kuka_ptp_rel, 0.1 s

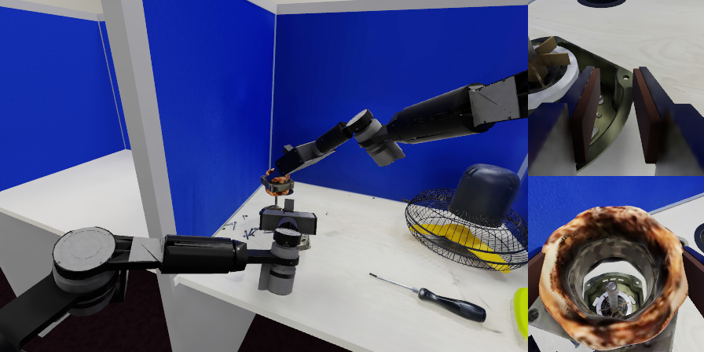R joints 36 104 91 60 57 33 -69, 804 -72 167, 55 50 -67, 68 -74 0, 65. L joints -4 116 22 -51 -38 61 -96, 788 -108 37, 90 -14 -41, -15 -99 0, 17. Torso joints 332. Base. Camera 123 -2 472, 91 -4 -42, -3 -100 3

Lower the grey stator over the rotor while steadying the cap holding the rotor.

R: GRIP(24.2)
L: PTP_REL {A1 -0.99, A2 -0.89, A3 -1.19, A4 -3.99, A5 0.39, A6 2.82, A7 -1.01}
